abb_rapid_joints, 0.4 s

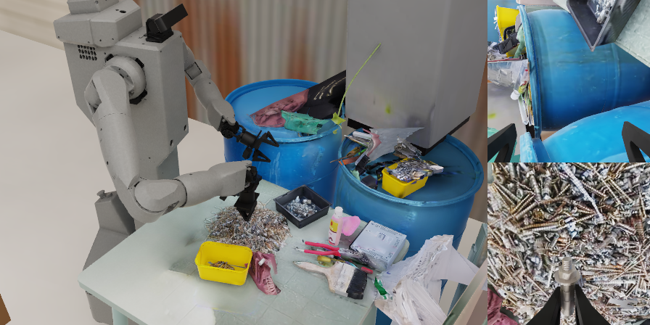R joints -55 -44 88 105 38 24 74, 454 -91 78, 0 0 -100, 1 100 0, 12. L joints -18 55 -28 -125 -46 44 5, 444 252 163, 93 0 -37, -37 1 -93, 89. Camera 949 -1442 1317, -29 77 -56, 94 35 0
T_ROB_R: MoveAbsJ [-54.6,-43.5,87.7,104.5,37.8,23.6,73.9], vmax, fine, tool0;
T_ROB_R: g_MoveTo 12.0;
T_ROB_L: MoveAbsJ [-18.2,55.1,-28.3,-125.4,-45.5,43.7,4.9], vmax, fine, tool0;
T_ROB_L: g_MoveTo 88.8;

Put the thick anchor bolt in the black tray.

T_ROB_R: MoveAbsJ [-54.7,-43.2,87.6,104.3,37.7,23.3,74.3], vmax, fine, tool0;
T_ROB_R: g_MoveTo 6.8;
